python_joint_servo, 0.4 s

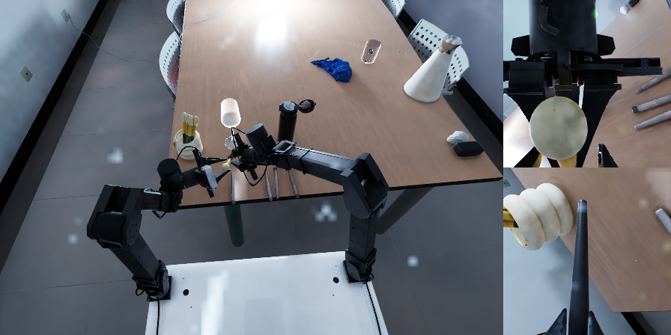R joints 39 107 78 -10 -13 98, 376 62 140, 41 65 -63, -60 -32 -73, 12. L joints -13 96 34 58 56 54, 338 84 160, 37 -93 -3, -62 -22 -76, 36. Camera -179 22 881, 57 -3 -82, -8 -100 -2
right.servo_j([0.686, 1.860, 1.355, -0.183, -0.235, 1.711])
right.gripper.move(0.012)
left.servo_j([-0.231, 1.678, 0.595, 1.019, 0.981, 0.935])
left.gripper.move(0.036)

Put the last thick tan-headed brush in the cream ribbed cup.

right.servo_j([0.686, 1.860, 1.355, -0.183, -0.235, 1.707])
right.gripper.move(0.000)
left.servo_j([-0.243, 1.702, 0.617, 1.023, 0.975, 0.941])
left.gripper.move(0.037)
